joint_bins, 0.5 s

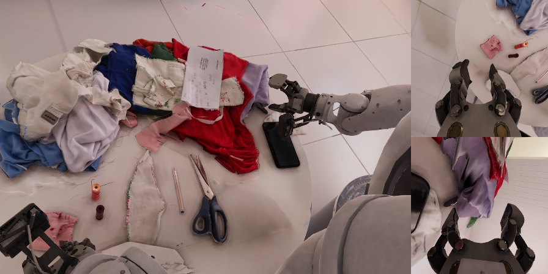R joints -38 -43 -15 -67 -109 30 4, 472 -231 72, 77 47 -44, 37 23 90, 100. L joints 149 -38 -108 -124 19 35 -14, 222 463 168, 52 24 -82, 42 -91 0, 41. Camera 62 462 822, 36 -46 -81, -44 -85 28

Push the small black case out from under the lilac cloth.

127 124 130 142 134 130 115 212 128 128 128 128 128 128 128 89
